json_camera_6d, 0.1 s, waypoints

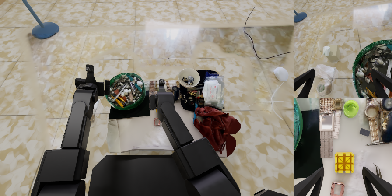R 68 35 677, 0 18 98, 100 0 0, 67. L -249 -79 646, -10 -45 89, 99 5 14, 99. Base. Camera 665, 0 -50 -87
{"right": {"position": [0.068, 0.035, 0.677], "rotation": [0.004, -0.984, 0.178, 1.000, 0.004, 0.001], "gripper": 0.067}, "left": {"position": [-0.249, -0.079, 0.646], "rotation": [0.106, -0.894, -0.436, 0.989, 0.050, 0.138], "gripper": 0.099}, "base": [0.000, 0.000, 0.000]}

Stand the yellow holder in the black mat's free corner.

{"right": {"position": [0.067, 0.042, 0.687], "rotation": [0.012, -0.984, 0.179, 1.000, 0.011, -0.009], "gripper": 0.068}, "left": {"position": [-0.249, -0.078, 0.646], "rotation": [0.097, -0.898, -0.428, 0.990, 0.043, 0.134], "gripper": 0.099}, "base": [0.000, 0.000, 0.000]}
